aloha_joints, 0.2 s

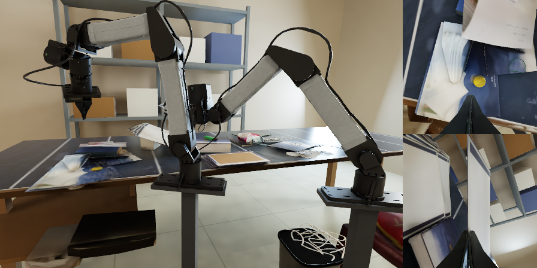R joints 76 128 83 37 42 -60, 253 322 182, 83 56 -9, 30 -30 90, 3. L joints 90 99 92 -68 17 44, 53 604 194, 29 26 -92, 68 -73 1, 0. Camera -602 85 275, 97 18 -19, 19 -98 1
[1.562, 1.723, 1.612, -1.179, 0.301, 0.767, 0.00, 1.323, 2.232, 1.455, 0.650, 0.728, -1.052, 0.03]

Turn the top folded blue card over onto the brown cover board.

[1.562, 1.723, 1.612, -1.179, 0.301, 0.767, 0.00, 1.335, 2.075, 1.277, 0.642, 0.823, -0.898, 0.00]
